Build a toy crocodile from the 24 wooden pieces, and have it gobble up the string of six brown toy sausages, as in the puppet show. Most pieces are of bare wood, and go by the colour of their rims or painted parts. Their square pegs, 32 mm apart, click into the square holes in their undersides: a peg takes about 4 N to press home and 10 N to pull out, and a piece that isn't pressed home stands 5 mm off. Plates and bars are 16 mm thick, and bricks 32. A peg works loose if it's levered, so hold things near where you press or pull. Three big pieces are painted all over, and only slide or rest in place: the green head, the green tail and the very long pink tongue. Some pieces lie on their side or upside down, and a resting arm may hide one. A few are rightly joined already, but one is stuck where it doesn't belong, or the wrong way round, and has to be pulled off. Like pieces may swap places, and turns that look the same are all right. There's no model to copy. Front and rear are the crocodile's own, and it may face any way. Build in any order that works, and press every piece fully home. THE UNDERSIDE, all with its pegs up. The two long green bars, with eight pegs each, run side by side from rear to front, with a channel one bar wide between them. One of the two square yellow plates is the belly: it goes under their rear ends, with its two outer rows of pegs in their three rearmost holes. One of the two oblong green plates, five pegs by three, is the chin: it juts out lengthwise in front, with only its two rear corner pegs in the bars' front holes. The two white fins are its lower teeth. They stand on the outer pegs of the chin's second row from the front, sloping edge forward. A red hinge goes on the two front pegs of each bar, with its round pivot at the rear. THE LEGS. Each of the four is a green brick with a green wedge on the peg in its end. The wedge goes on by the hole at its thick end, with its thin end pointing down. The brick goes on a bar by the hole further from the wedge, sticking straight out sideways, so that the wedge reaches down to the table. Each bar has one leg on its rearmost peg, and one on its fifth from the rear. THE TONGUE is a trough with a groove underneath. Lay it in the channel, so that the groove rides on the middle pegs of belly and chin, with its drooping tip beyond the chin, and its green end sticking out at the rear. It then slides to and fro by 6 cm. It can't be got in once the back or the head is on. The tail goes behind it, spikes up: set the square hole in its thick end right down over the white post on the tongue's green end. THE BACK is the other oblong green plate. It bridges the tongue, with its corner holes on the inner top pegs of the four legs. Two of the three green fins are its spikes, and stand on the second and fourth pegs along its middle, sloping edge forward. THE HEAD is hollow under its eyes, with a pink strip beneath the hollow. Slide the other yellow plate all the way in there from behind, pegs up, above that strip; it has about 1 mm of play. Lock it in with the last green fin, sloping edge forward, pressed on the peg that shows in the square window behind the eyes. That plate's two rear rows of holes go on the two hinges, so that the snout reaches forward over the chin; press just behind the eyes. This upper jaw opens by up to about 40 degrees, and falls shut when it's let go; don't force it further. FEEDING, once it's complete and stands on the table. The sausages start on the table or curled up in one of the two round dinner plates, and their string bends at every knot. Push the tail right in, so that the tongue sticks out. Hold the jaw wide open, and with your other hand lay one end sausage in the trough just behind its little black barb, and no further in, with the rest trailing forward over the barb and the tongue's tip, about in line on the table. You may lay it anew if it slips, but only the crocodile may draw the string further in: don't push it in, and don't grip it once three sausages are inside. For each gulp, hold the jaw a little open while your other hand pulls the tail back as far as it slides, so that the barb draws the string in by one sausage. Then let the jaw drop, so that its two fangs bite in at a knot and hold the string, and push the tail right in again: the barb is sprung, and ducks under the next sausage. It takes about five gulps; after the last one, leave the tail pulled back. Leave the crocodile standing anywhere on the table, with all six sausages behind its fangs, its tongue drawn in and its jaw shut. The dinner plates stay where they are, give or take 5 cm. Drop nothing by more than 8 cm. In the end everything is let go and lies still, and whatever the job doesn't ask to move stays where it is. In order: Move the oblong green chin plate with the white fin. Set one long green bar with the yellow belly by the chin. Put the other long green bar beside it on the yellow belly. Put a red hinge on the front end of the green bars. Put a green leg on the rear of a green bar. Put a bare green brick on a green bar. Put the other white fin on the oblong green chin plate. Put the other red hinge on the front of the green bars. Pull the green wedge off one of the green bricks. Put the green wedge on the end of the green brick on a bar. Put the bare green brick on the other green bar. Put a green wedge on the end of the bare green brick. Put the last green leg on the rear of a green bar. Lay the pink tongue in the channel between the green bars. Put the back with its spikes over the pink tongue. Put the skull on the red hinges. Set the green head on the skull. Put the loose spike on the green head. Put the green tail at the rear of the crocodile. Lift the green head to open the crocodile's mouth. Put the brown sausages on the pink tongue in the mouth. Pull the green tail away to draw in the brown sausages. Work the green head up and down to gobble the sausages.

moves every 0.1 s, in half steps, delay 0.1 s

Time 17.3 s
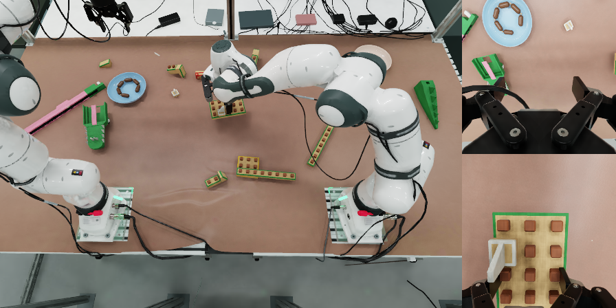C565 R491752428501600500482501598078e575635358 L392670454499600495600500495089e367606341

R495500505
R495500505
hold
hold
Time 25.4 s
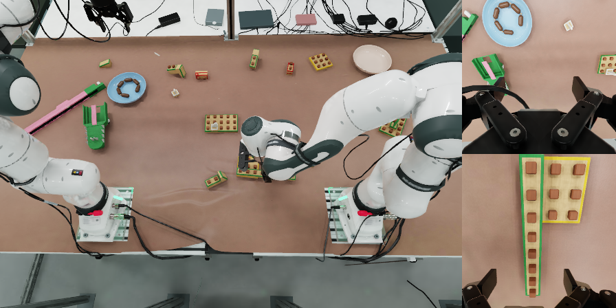C565 R538754350526597497510500599088e603607326 L392670454499600495600500495089e367606341

hold
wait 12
R506526499500500500469
R512546496500502500469
R518564495500502500471
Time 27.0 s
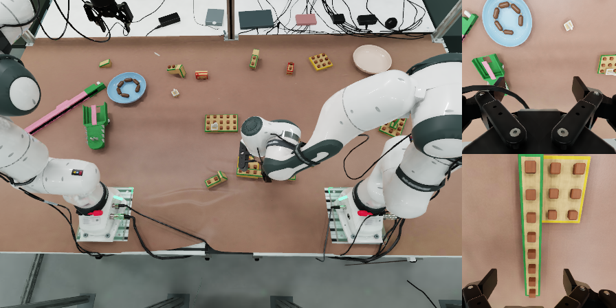C565 R538755350526597497510500599071e601607327 L392670454499600495600500495089e367606341

R523574495500502500487
R522566497
R518554499
R512532502
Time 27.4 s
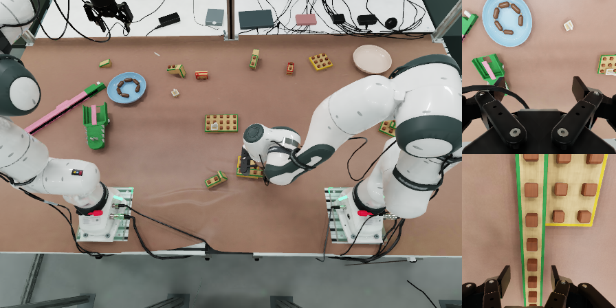C565 R540766349527596497510500600058e595609328 L392670454499600495600500495089e367606341

R507514503
R505504503
R503498504
R503498504
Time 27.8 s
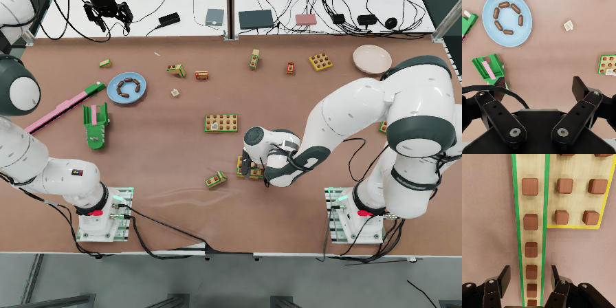C565 R541768349527596497510500599058e593610329 L392670454499600495600500495089e367606341

R505498503
R505498503500502502460
R506498501500500502460
R506496501500500500460
R504496499500500500460
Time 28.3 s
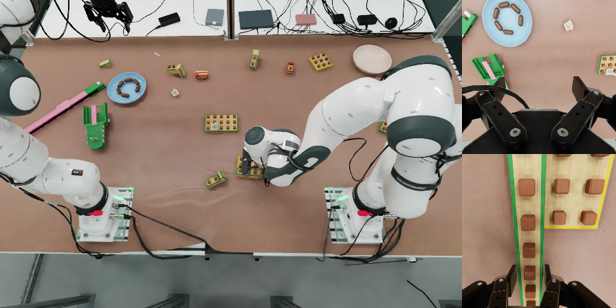C565 R541768349526596497511500599032e593610329 L392670454499600495600500495089e367606341

R504494499500500500468
R504494499500500500468
R504494499500500500468
R502494500
R502494498
